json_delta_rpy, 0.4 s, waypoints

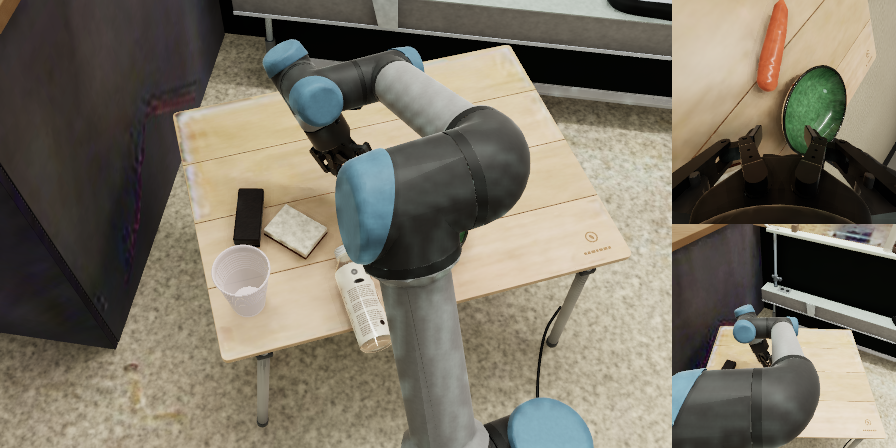R 580 54 89, -42 -34 -84, -66 -53 54, 59. Camera -150 356 1171, 51 -18 -84, -33 -94 0

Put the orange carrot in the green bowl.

{"arm": {"position": {"x": 27.4, "y": -53.0, "z": -7.1}, "rotation": {"roll": 21.4, "pitch": -4.2, "yaw": -9.6}, "grip": 0.70}}
